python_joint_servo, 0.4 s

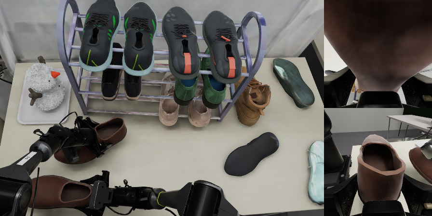R joints 66 117 -51 -17 -40 5, 141 181 96, 15 92 -37, 99 -16 1, 77. L joints -12 104 -50 -65 30 -76, 348 125 93, 31 -53 -78, 86 51 0, 79. Camera -3 6 1046, 43 -10 -90, -5 -99 9
right.servo_j([1.149, 2.048, -0.883, -0.296, -0.702, 0.081])
right.gripper.move(0.077)
left.servo_j([-0.204, 1.814, -0.876, -1.137, 0.524, -1.335])
left.gripper.move(0.079)

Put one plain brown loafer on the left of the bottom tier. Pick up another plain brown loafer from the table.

right.servo_j([1.147, 2.028, -0.880, -0.317, -0.711, 0.105])
right.gripper.move(0.036)
left.servo_j([-0.202, 1.763, -0.908, -1.056, 0.575, -1.441])
left.gripper.move(0.038)
